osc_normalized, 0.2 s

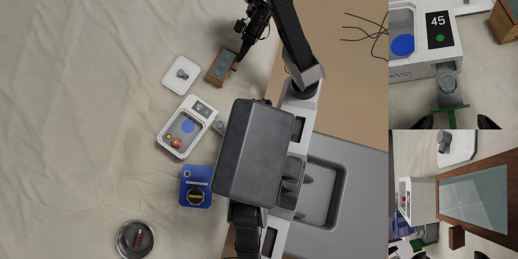R 200 -388 104, 18 80 -57, -14 -56 -82, 40. L 155 -134 119, 33 -18 -93, -49 -87 0, 39. Camera 235 71 1062, 5 -17 -98, -96 -28 0

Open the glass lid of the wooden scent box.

[0.009, 0.067, -0.034, 0.013, -0.001, 0.004, 0.13, 0.075, -0.017, -0.058, 0.002, 0.002, -0.004, 0.19]
